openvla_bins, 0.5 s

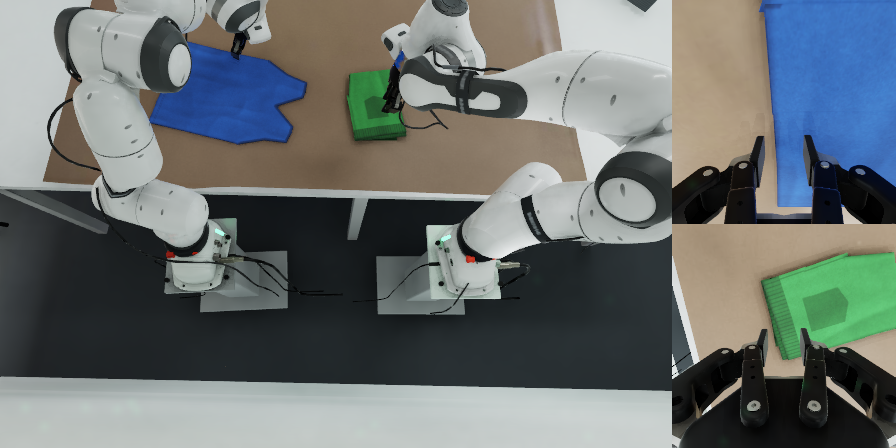R 138 -326 1018, -22 23 95, 14 -95 27, 36. L -316 -559 1219, -38 17 91, -25 93 -27, 36. Camera 1055, 1 -27 -96

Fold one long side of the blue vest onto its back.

128 128 128 128 128 128 106 128 128 128 128 128 128 106
